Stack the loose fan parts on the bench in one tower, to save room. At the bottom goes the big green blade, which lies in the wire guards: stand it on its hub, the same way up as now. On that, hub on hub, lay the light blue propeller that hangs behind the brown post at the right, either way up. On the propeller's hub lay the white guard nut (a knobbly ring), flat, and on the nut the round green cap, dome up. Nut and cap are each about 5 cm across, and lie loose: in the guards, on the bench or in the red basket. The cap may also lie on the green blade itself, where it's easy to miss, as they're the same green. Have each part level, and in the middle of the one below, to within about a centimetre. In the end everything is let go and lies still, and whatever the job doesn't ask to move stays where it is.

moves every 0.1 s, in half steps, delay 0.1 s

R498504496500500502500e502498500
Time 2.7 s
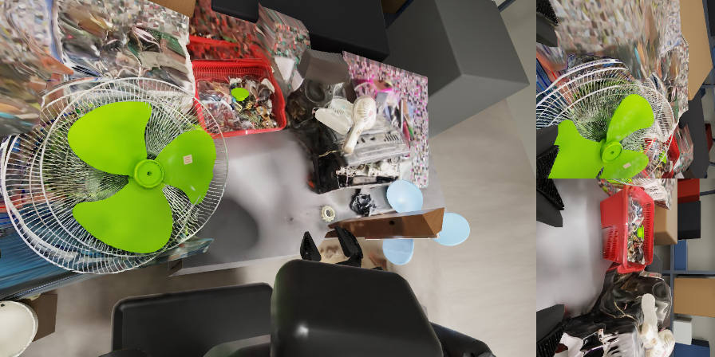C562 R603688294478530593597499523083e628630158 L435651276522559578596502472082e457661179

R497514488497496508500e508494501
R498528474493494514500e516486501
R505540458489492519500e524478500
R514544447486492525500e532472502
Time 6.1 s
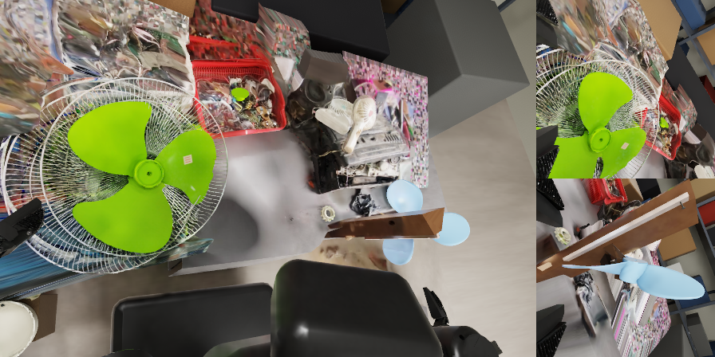C562 R679690258486522597594533506083e657606169 L453641295534559573575529441082e441648184

L631470548513548513500e443432538
L648472535511548509500e447426542
L659476520510548503500e448420548
L668476505508548497500e454416553
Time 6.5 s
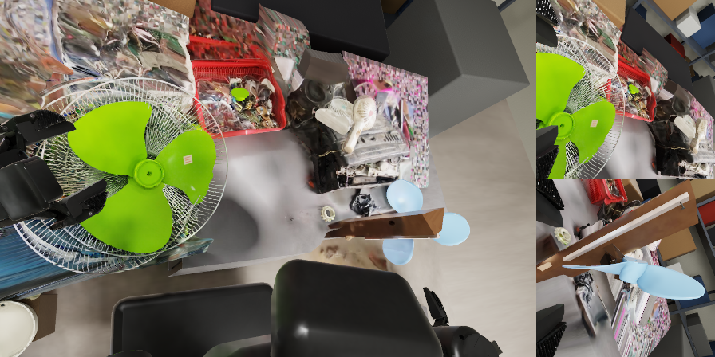C562 R679690258486522597594533506083e657606169 L480634304552555565550542424082e429634192

L671478489505546490500e459412559
L670480475499542484500e467408566
L665480464494536477500e475404570
L653482459486528475500e485404573
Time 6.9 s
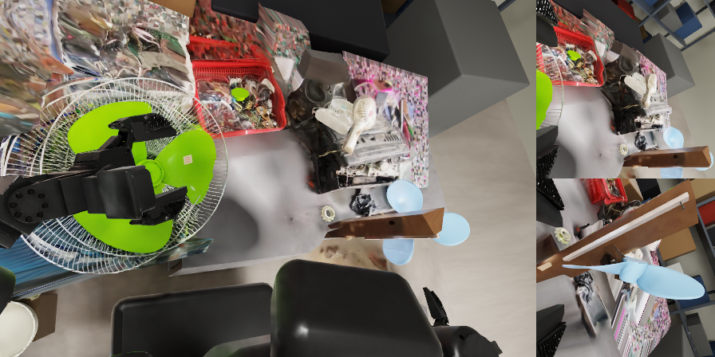C562 R679690258486522597594533506083e657606169 L515628302575547547529541414082e422617204

L641484458480518472500e494404578
L625486465474510472500e504408581
L610490476468502472500e514408581
L589502497464490477500e524408582
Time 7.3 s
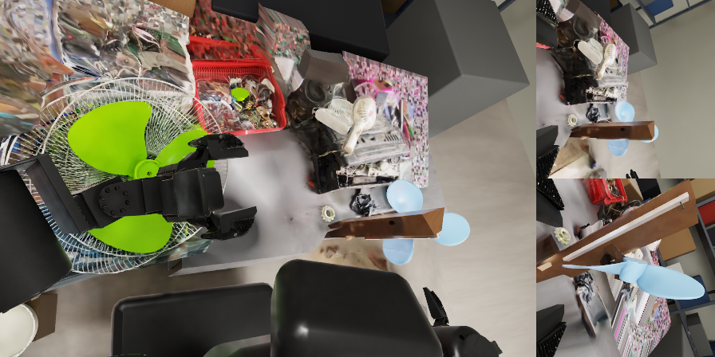C562 R679690258486522597594533506083e657606169 L543623295588535533527523406082e421598220

L571518513459480481500e534414581
L552538530457470487500e542418579
L531562544456462495500e550424578
L510582553458456503500e558432577
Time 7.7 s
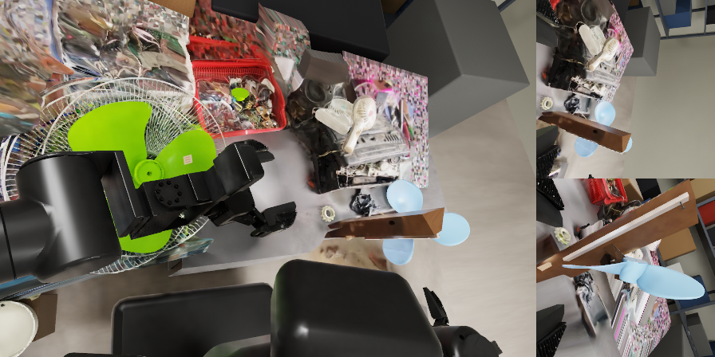C562 R679690258486522597594533506083e657606169 L556626300586533540544492411082e428581235

L488600557459452511500e563440573
L466614556461448517500e569446567
L442620552464446523500e571452563
L421624542470446530500e574458558
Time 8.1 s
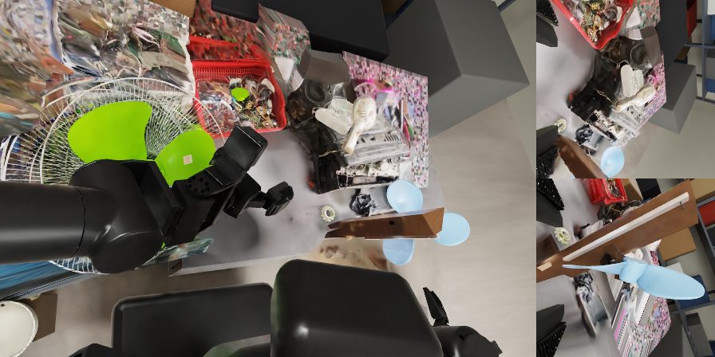C562 R679690258486522597594533506083e657606169 L552645312565552556574475438082e441569250

L401618535475446534500e574466554
L388610522477448536500e573472548
L381594511481450537500e571478541
L377576505487454539500e567482537
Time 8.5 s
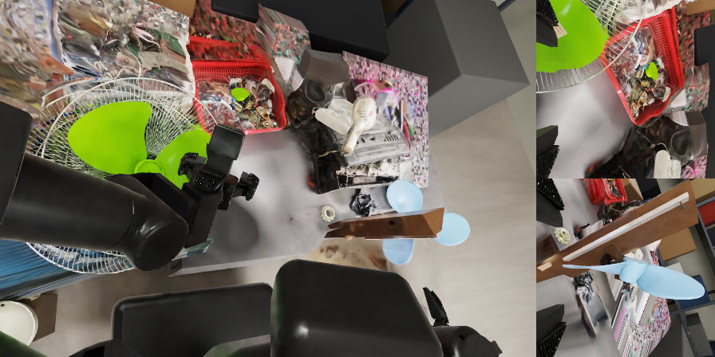C562 R679690258486522597594533506083e657606169 L531668319526573563596488475082e455562260

L380560497489458537500e564486531
L388544492491462535500e556490526
L397528488496468532500e549492522
L415518488496474526500e541494515
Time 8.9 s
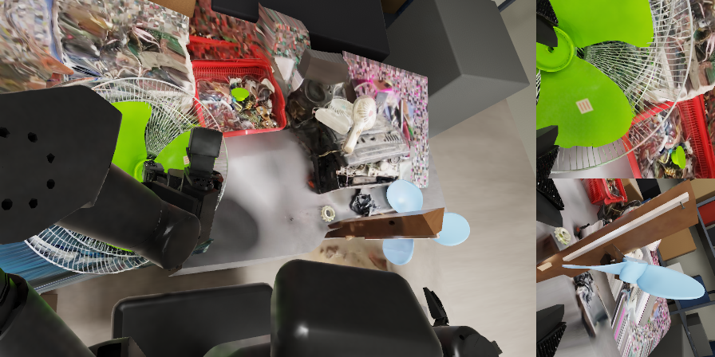C562 R679690258486522597594533506083e657606169 L508678318488579560599512504082e467559266

L429512487496478522500e533496513
L450504492499486516500e525498510
L470502496499492510500e516500505
L486502497e506500502
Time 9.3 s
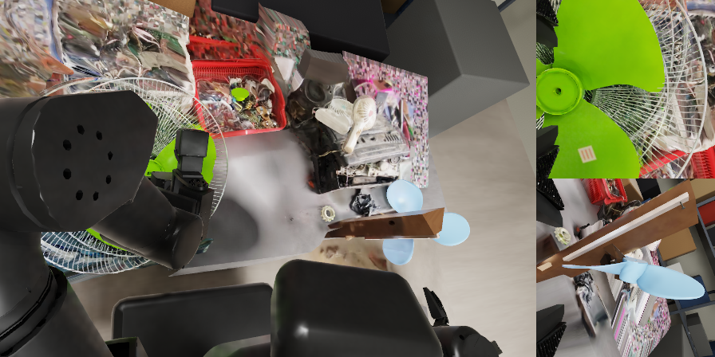C562 R679690258486522597594533506083e657606169 L496680316470577556595525516082e473559268

L496500500
hold
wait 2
L498518506e503518516
L495558514502500500500e505558546
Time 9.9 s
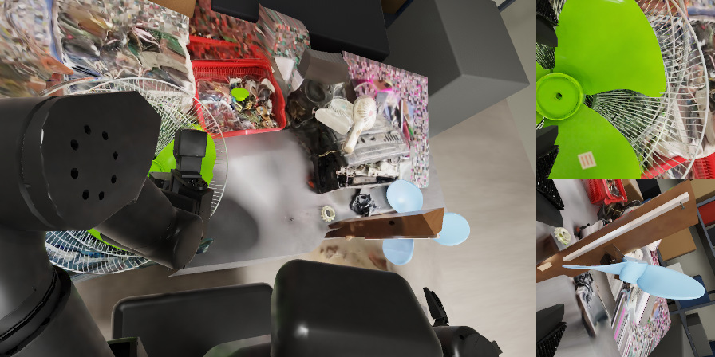C562 R679690258486522597594533506083e657606169 L494681316468577556595527518082e474560269

L493592512504500498500e507594567
L494590498e508588555
L495550492e504546526
L498514498
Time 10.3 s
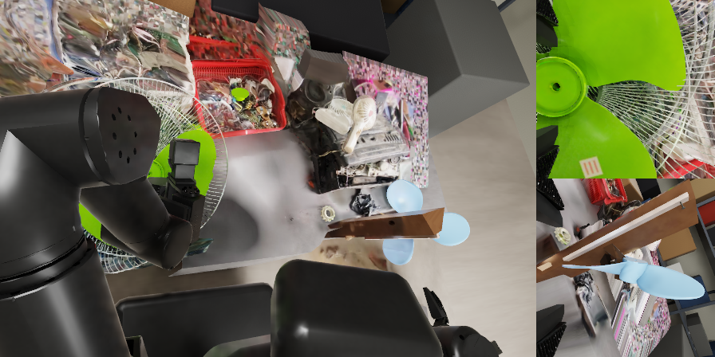C562 R679690258486522597594533506083e657606169 L494694318469576557595525518082e475572278

hold
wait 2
L502500500500500500493
L502500500500500500493
L502500498500500500489e472512496
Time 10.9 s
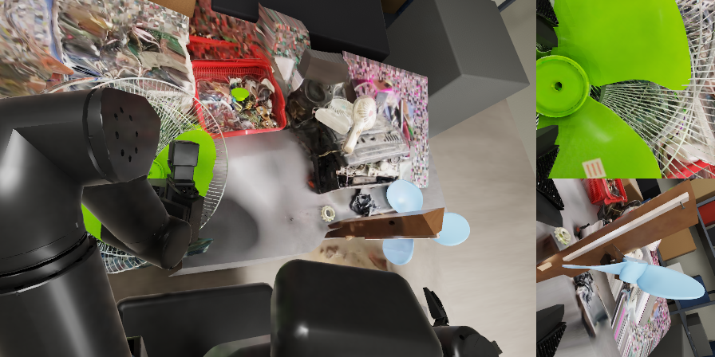C562 R679690258486522597594533506083e657606169 L493695318469576557595526518081e475574278

L502498498500500500491e464516495
L502500498500498498490
L502500500500500498494
L502500500500500500480
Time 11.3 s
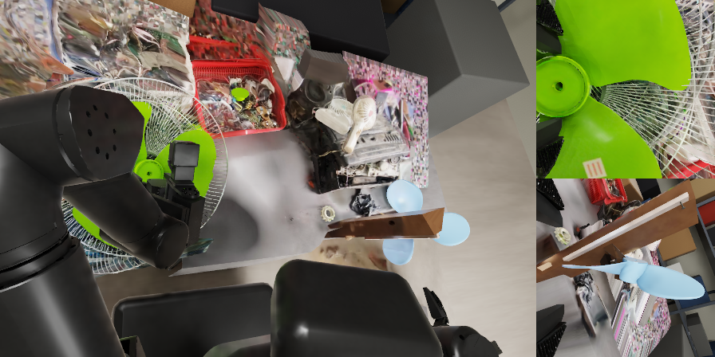C562 R679690258486522597594533506083e657606169 L494695318468576557595526518070e471576278

L498498498500500500482e472512494
L500498498500500500475e472512494
L500500500500498498475
L502498502500500500475
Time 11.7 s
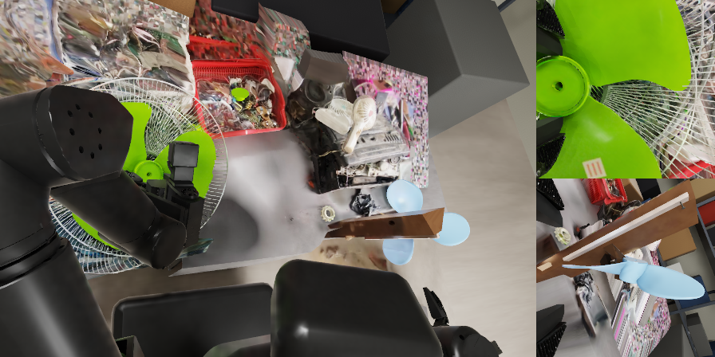C562 R679690258486522597594533506083e657606169 L493695317468576557595526519066e468577277

hold
hold
L504488498
L507480492
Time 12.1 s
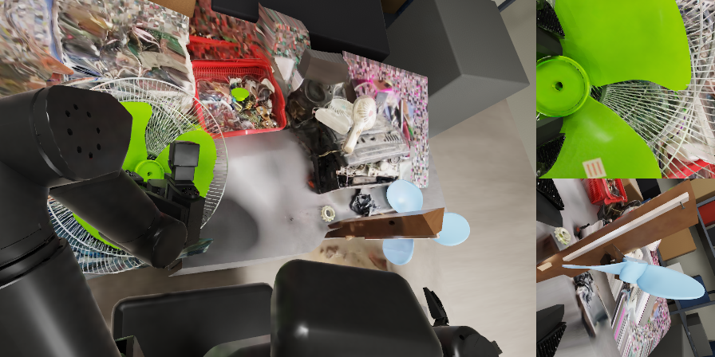C562 R679690258486522597594533506083e657606169 L494695318468576557595526518066e468577277

L513468491
L513464489500502500490e477480480
L521452492498506498490e470470468
L527444492494508496490
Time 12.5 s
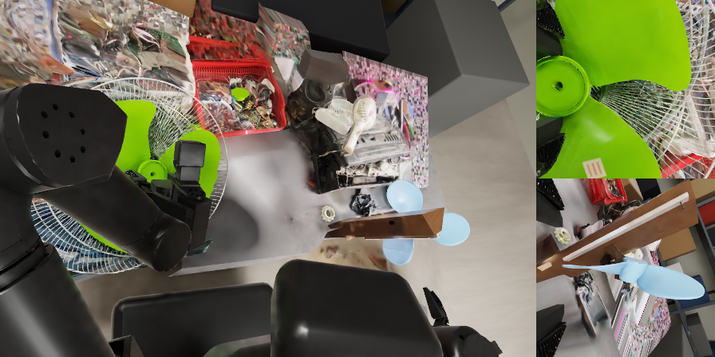C562 R679690258486522597594533506083e657606169 L496689315469576557595526517066e466573274

L536428495494510496490
L540420495494512496490
L542416495496512496490
L540414497496512496490
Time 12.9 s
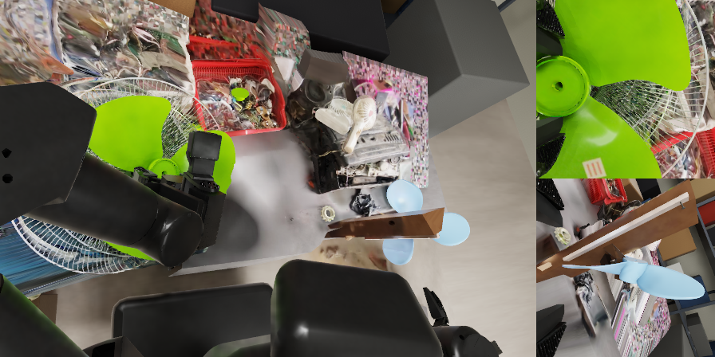C562 R679690258486522597594533506083e657606169 L502676313475580554597524509066e461563265

L542416495494512496490
L540416499494512496490
L526446504498508498490e478496474
L510476505e482510495
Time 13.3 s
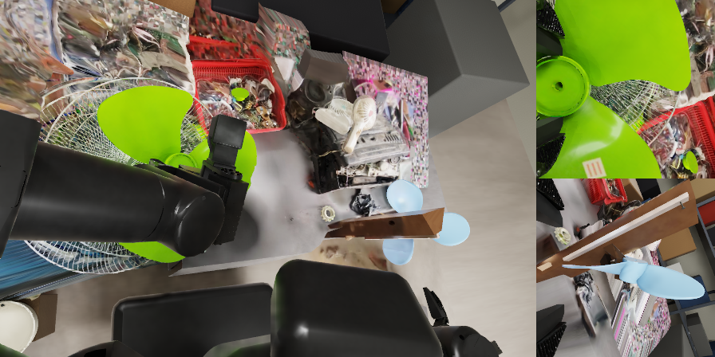C562 R679690258486522597594533506083e657606169 L510661312480583552597523500066e457556255

hold
hold
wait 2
L504504500e500504506
L516514501498506502490e508512521
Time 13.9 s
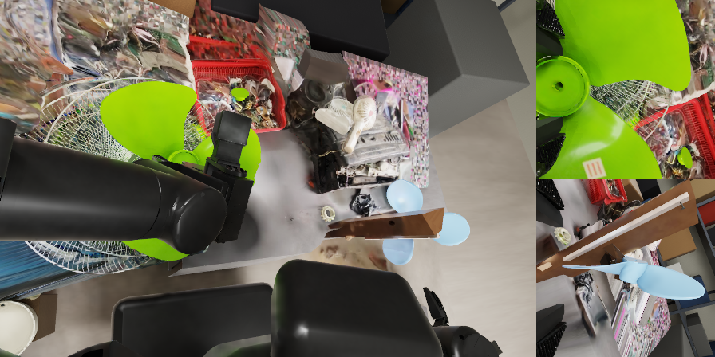C562 R679690258486522597594533506083e657606169 L511660312481583552597522500066e456558256

L536528503494512504490e521522542
L558542500490516505490e534536561
L581556496488522505490e542552577
L601568486486526501490e550570584
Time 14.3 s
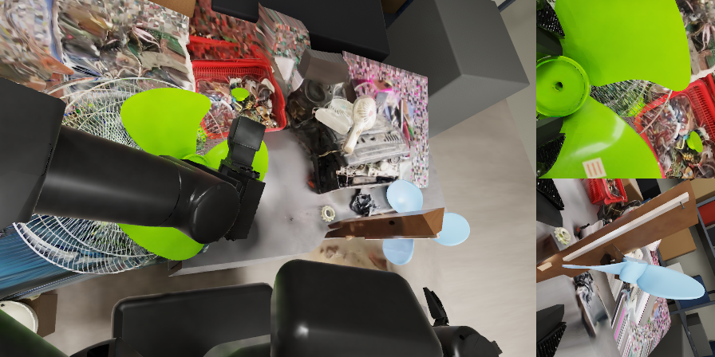C562 R679690258486522597594533506083e657606169 L517664312482585550597525493066e459561262

L618574475484528499490e556586584
L633574462482528495490e562602581
L646570449481528491490e565614571
L651564437479526486490e568620559
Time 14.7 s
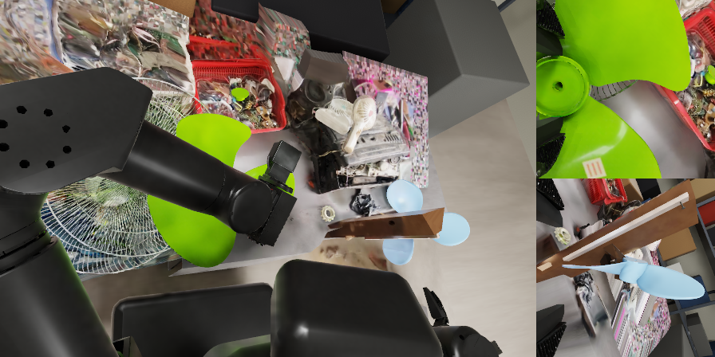C562 R679690258486522597594533506083e657606169 L542679307493590543593522470066e471580279

L648554429479522484490e567620545
L638540428481518483490e564616529
L625528431481514483490e557604516
L605518440483510485490e550588508
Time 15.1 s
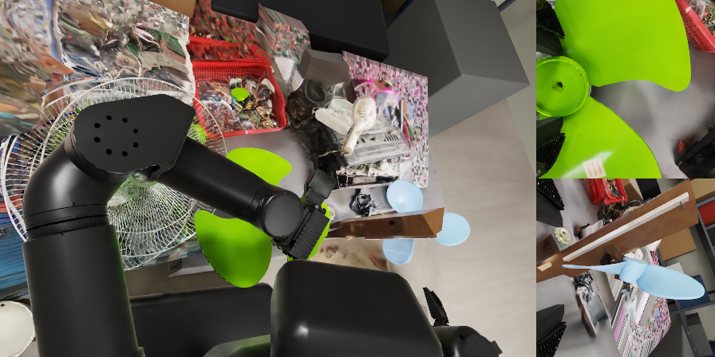C562 R679690258486522597594533506083e657606169 L570689295508595532589508454066e484602288

L578510454489506487490e538564501
L546504471493504491490e522540500
L519500487e510516499
L504500496
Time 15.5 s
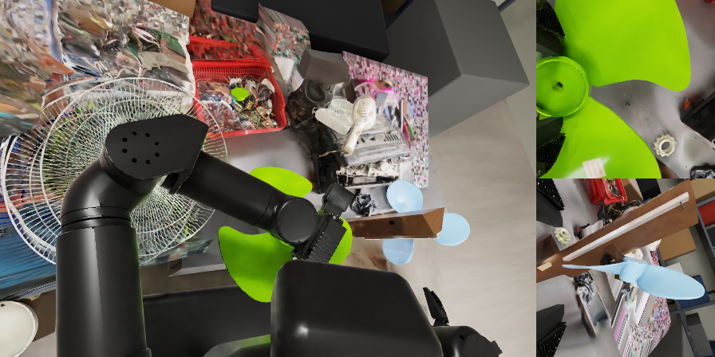C562 R679690258486522597594533506083e657606169 L583691287516596524587498451066e490614288

L502500498
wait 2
L506514506e502516498
L512550523500500496490e501556492
L513600537e498600480
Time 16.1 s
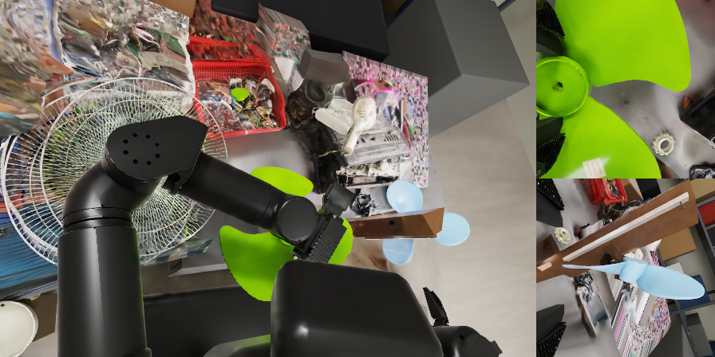C562 R679690258486522597594533506083e657606169 L584693289517595525587498450066e490617288

L497640534e497624466
L481648517496498504490e497618458
L478610500496498506490e499582466
L491550491e501536482
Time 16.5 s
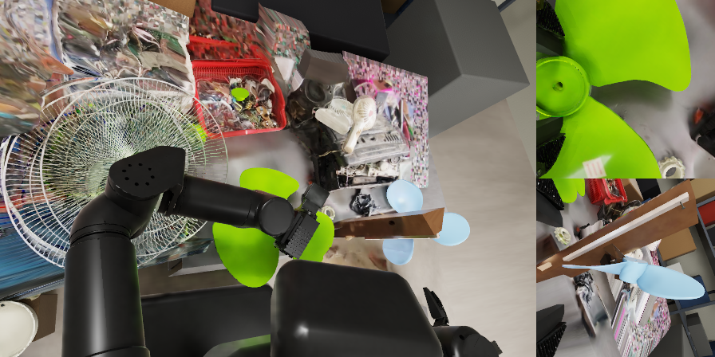C562 R679690258486522597594533506083e657606169 L583717295516595525587498450066e490636282

L500510496
hold
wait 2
L502502500
L500504500
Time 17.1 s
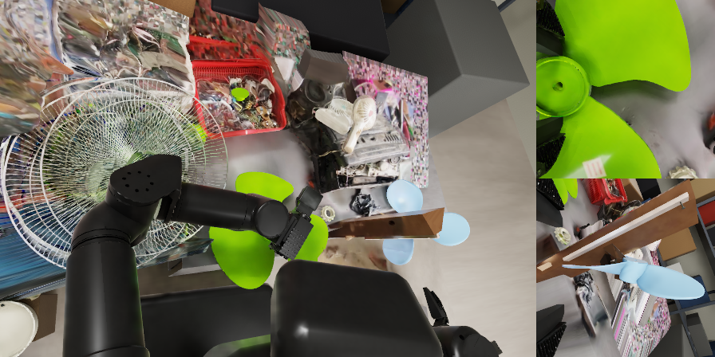C562 R679690258486522597594533506083e657606169 L582721294515596524587498451066e490640281

L500504500
L500506498
L500508498
L500508498
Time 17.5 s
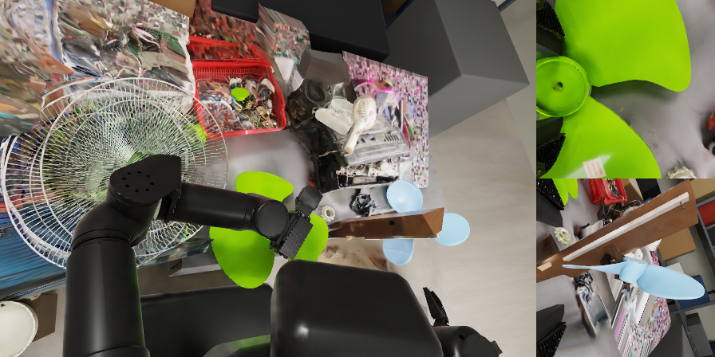C562 R679690258486522597594533506083e657606169 L582722295516596524587498451066e490640281

L500508496
L500506498
L500506496
L500506498
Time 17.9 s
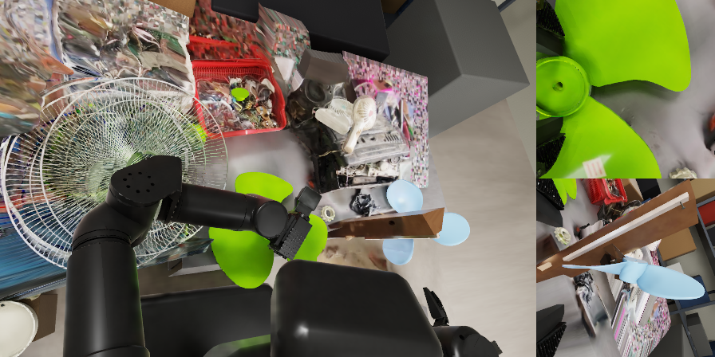C562 R679690258486522597594533506083e657606169 L582722295516596524587498451066e490641280

L500508496
L500508498
L500508498
L500508498e499514492
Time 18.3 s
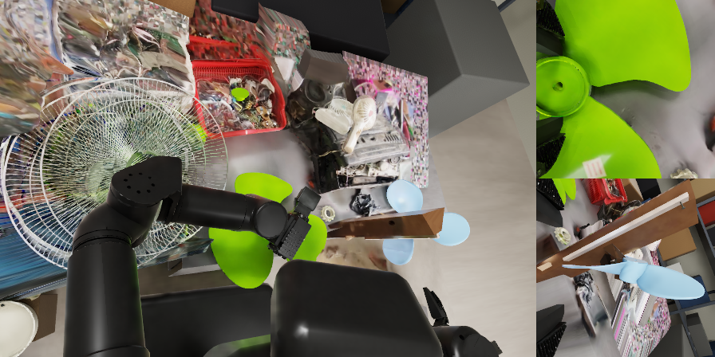C562 R679690258486522597594533506083e657606169 L582723295516596524587498451066e491641280

L500506496e499514492
L500506496
L498506500
L498506500
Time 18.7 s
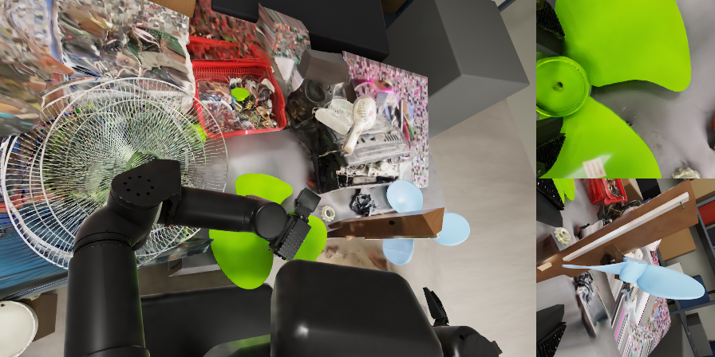C562 R679690258486522597594533506083e657606169 L583724294516596524587498450066e491643279

L500500500
hold
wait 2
L500500500500500500518
L500500500500500500518
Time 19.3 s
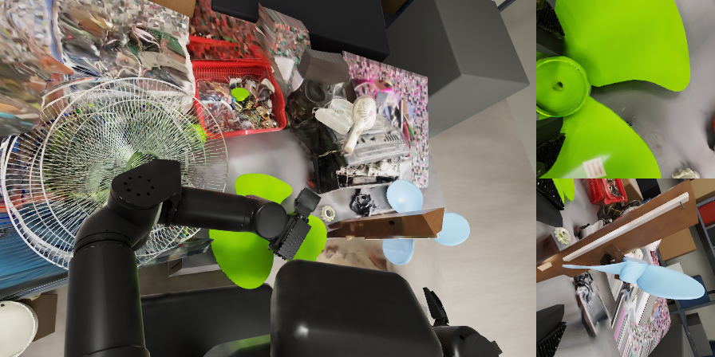C562 R679690258486522597594533506083e657606169 L583724294516596524587498451066e491643279

L500500500500500500516
L500502500500500500510
hold
hold
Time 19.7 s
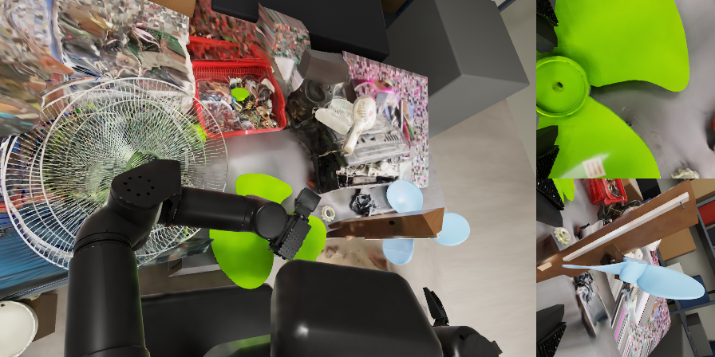C562 R679690258486522597594533506083e657606169 L583724294516596524587498451083e491643279

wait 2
L494456500
L488412499
L473388506502496498500
L459394507504492498500
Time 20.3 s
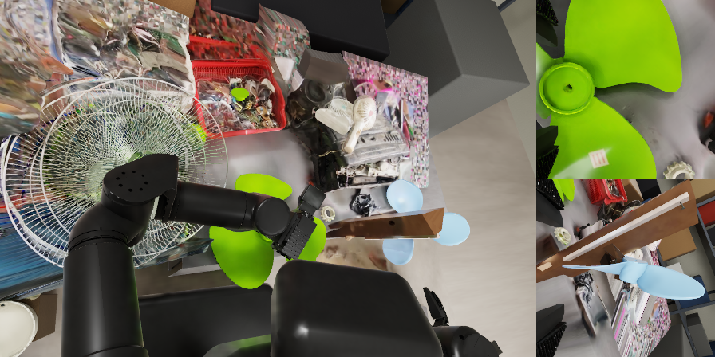C562 R679690258486522597594533506083e657606169 L581714294515596524587498451083e488639281

L447400508504490498500e443434518
L445400506504490498500e443418518
L439398511506488500500
L441400508506488500500
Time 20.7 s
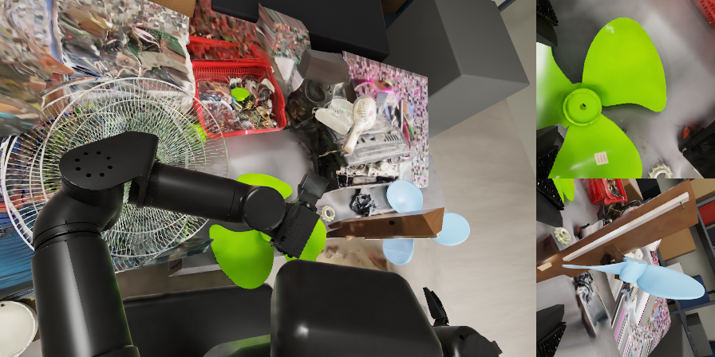C562 R679690258486522597594533506083e657606169 L571694294514595527590499457083e477627283

L443398508506488498500e444418498
L443400508504488498500e444404496
L439398511506488500500
L441398510506488500500
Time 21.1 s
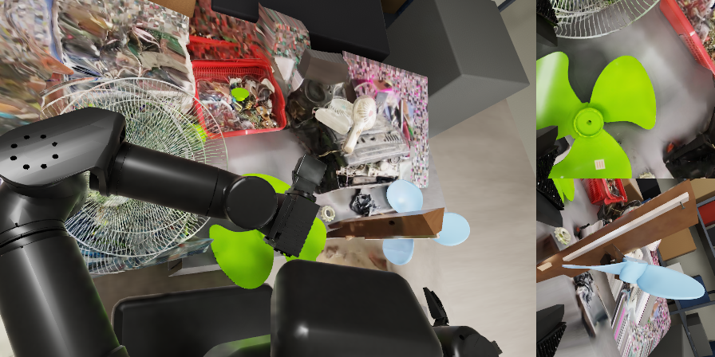C562 R679690258486522597594533506083e657606169 L559675295512595530594499465083e467613283

L467436508504494498500e467444486
L490476505e486464493
L494500502
L496502500
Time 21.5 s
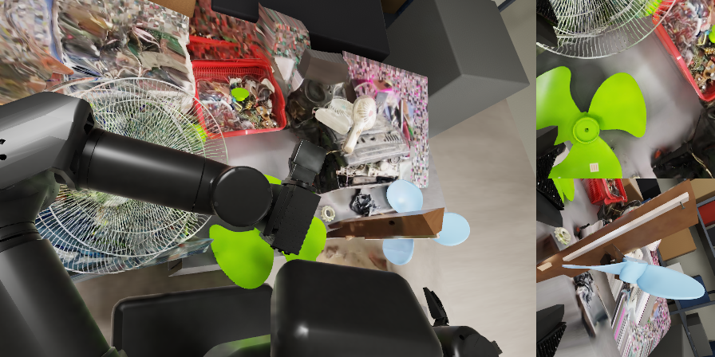C562 R679690258486522597594533506083e657606169 L554664296511594533595500469083e461604280

hold
hold
R496508528500500502476
R490518555500500502476
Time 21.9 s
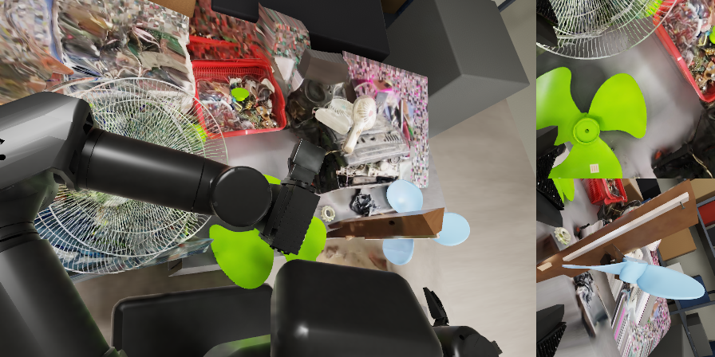C562 R679690258486522597594533506083e657606169 L554664296511594533595500469083e461604280

R483520569500498502479
R485518561500498502468
R488514551500498502476
R489512543500500502482
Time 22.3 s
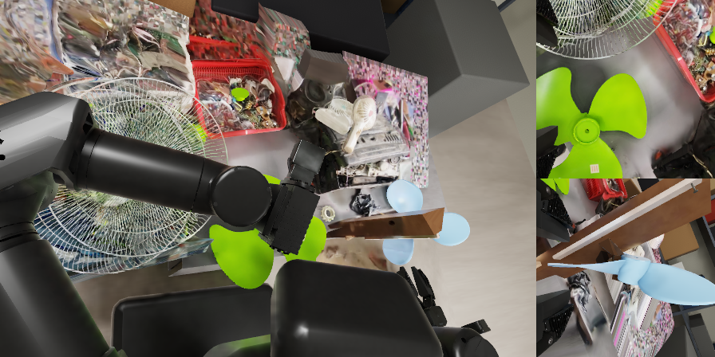C562 R677694271486523596594533506050e661610173 L553664296511594533595500469083e461604280

R490510531500500502493
R492508525500500502492
R494508522500500502493
R493506519502500502494
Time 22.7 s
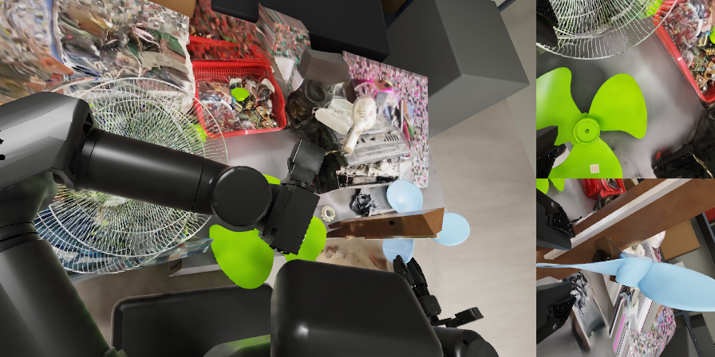C562 R676695277486522596594534506036e664613176 L553664296511594533595500469083e461604280

R495506516
R497506508
R497504508498500500493
R497506510498500500494
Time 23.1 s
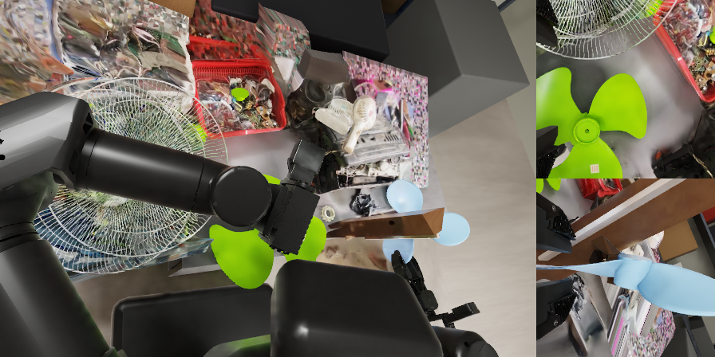C562 R676696280486521597594535506031e664615177 L553664296511594533595500469083e461604280

R495504514500498500495
R497502510
R500502504
hold
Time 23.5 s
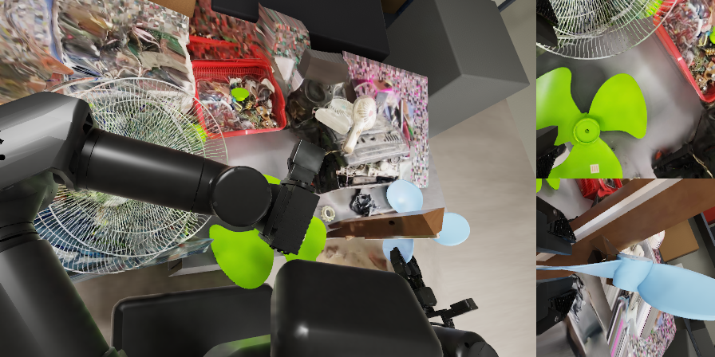C562 R675696282485521597594535507026e665615178 L553664296511594533595500469083e461604280

hold
hold
R500502500498500500475
R500502500498500500475
R500500500500500500482
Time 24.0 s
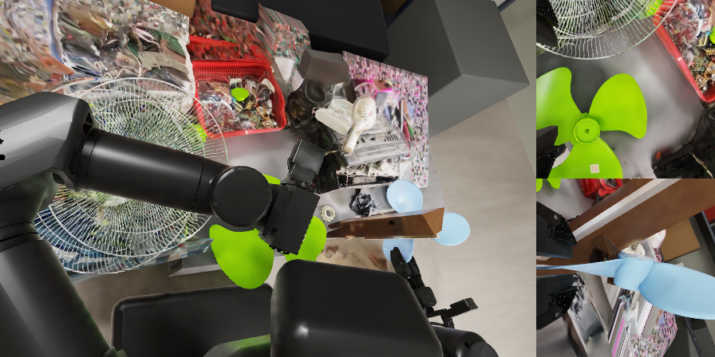C562 R675697282485522596594535506012e665615178 L553664296511594533595500469083e461604280

hold
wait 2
R506478498
R510456497
R514440497
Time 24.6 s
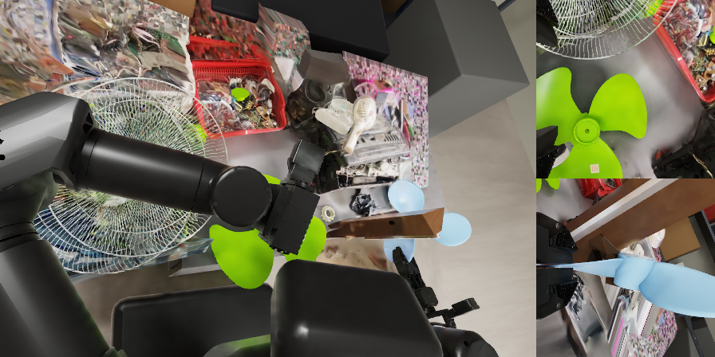C562 R676694282485522596593535506005e665613178 L553664296511594533595500469083e461604280

R514440497500500502497
R522422504495498514497
R527404508492494525497
R529388514492492529497
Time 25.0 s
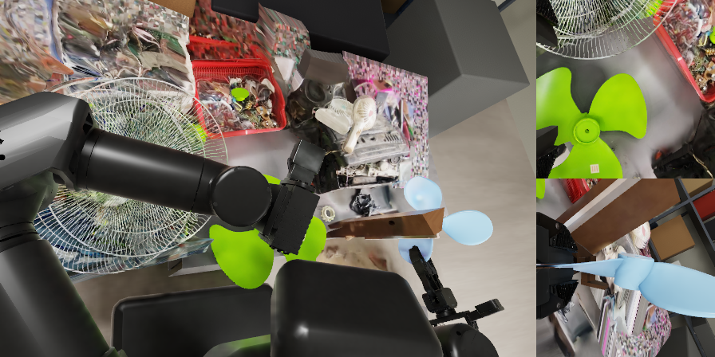C562 R679684281485523596591540505005e665602178 L553664296511594533595500469083e461604280

R531390514490492529497
R531390516490492529497
R531390516490492529497
R527392512490492527497
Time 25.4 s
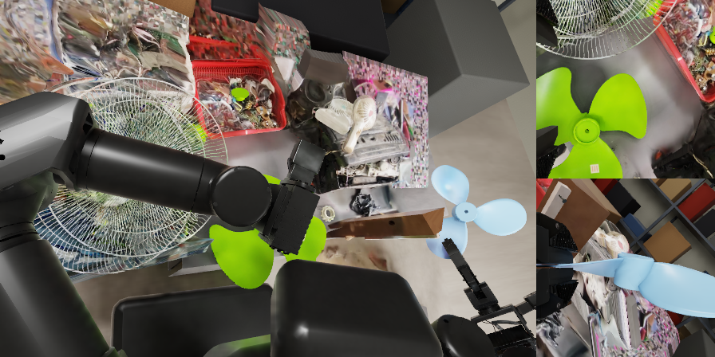C562 R686660284474524593577564505005e664580183 L553664296511594532595500469083e461604280

R525394512490492527497
R501400508492494525497
R480404504492496521497
R448416500493494519497
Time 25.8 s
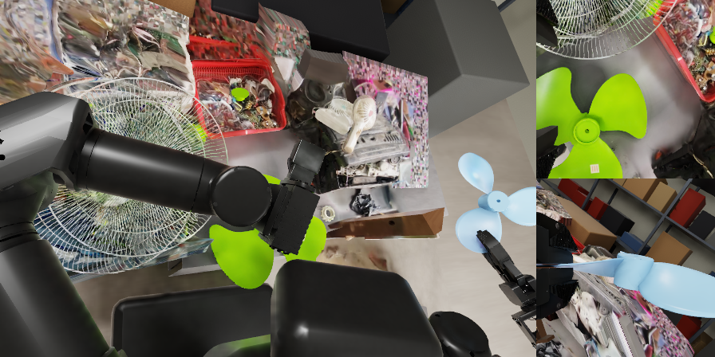C562 R688639286465523591562579504005e660566189 L553664296511594532595500469083e461604280

R428424503493494519497
R419450504495492516497
R421472506495490512497
R431484509495492512497
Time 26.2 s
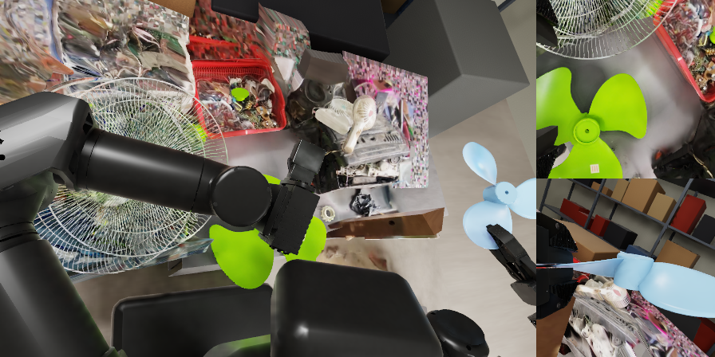C562 R677627286460523589552585502005e653557190 L553664296511594532595500469083e461604280

R433492511495492510497
R427502511495492510497
R421504512497490510497
R423504512497490510497
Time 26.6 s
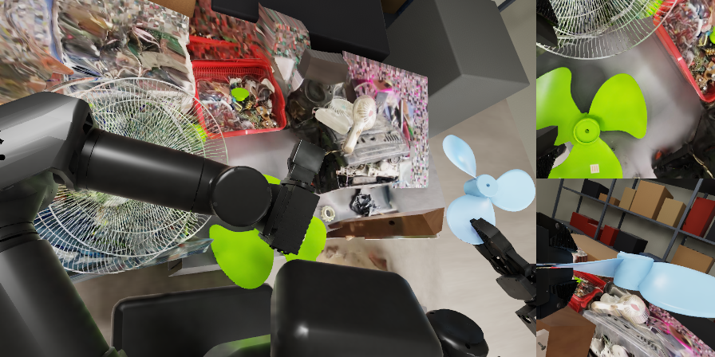C562 R661625288452522585545589502005e649554190 L553664296511594532595500469083e461604280

R423504514495490510497
R423504512495490510497
R451502506498494506497
R453502507498494506497
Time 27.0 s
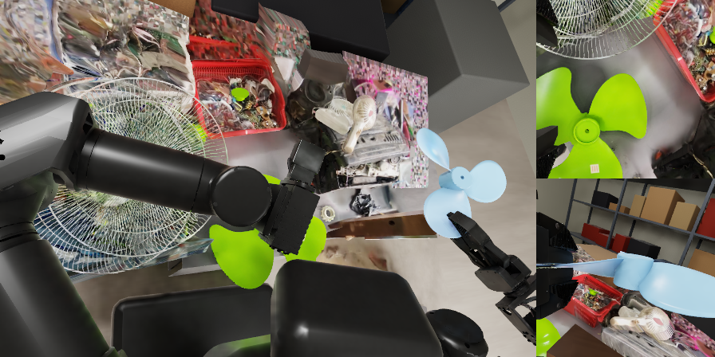C562 R647626290446521581539592502005e648553190 L553664296511594532595500469083e461604280

R441504510497492508497
R423504512497490510497
R423510512497492510497
R423514508497492508497
